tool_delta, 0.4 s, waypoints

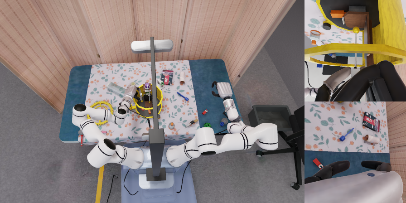R 388 983 620, -49 75 44, 0 -51 86, 23, tips -7 99 118, -22 118 147, -26 82 95, -39 82 75, -57 86 66. L -95 1060 619, 81 58 10, -14 2 99, 14, tips 13 96 110, 38 118 138, 39 81 90, 54 82 79, 65 87 60. Camera 1245, -1 88 48, 100 2 0

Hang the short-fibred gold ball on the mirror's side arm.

R500500500500500500505t500500499i500499500 L498502499499500501491t500500500i500500500r500500500
